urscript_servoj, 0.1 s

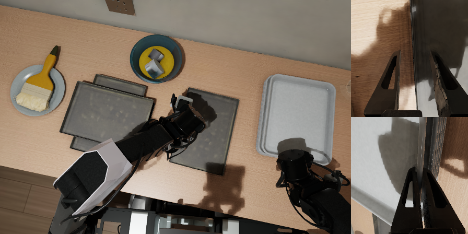R joints 26 81 -36 16 -30 118, 259 -302 77, 51 -27 -82, -84 8 -54, 5. L joints -46 119 -82 23 20 -27, 341 46 43, 42 -10 -90, -24 -97 0, 31. Camera 184 44 865, 21 2 -98, 8 -100 0
servoj([0.4618, 1.4186, -0.6308, 0.2740, -0.5315, 2.0641]) # right
rq_move(241) # right
servoj([-0.8042, 2.0786, -1.4263, 0.4091, 0.3413, -0.4766]) # left
rq_move(172) # left

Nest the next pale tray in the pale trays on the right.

servoj([0.4623, 1.4185, -0.6370, 0.2736, -0.5318, 2.0617]) # right
rq_move(255) # right
servoj([-0.8051, 2.0793, -1.4263, 0.4091, 0.3419, -0.4778]) # left
rq_move(174) # left
